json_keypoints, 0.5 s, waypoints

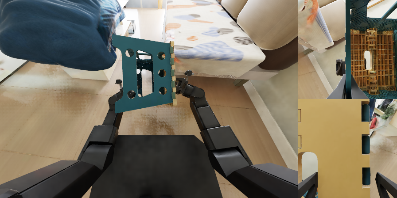R 543 -73 436, 35 92 18, 49 -2 -87, 80. L 550 92 391, 37 -86 36, -51 13 85, 5. Base. Camera 218 24 809, 51 1 -86, 0 -100 -1
{"right": {"points": [501.2, -183.3, 414.8, 518.5, -71.8, 479.5, 567.5, -73.8, 392.3]}, "left": {"points": [505.8, 195.3, 347.7, 543.8, 94.1, 401.2, 556.6, 90.8, 380.0]}, "base": [0.0, 0.0, 0.000]}

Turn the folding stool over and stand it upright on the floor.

{"right": {"points": [507.6, -169.6, 421.3, 523.7, -58.2, 486.3, 573.8, -59.8, 400.0]}, "left": {"points": [505.8, 195.3, 347.6, 545.1, 93.7, 399.0, 555.3, 91.1, 382.0]}, "base": [-0.3, 0.2, 0.000]}
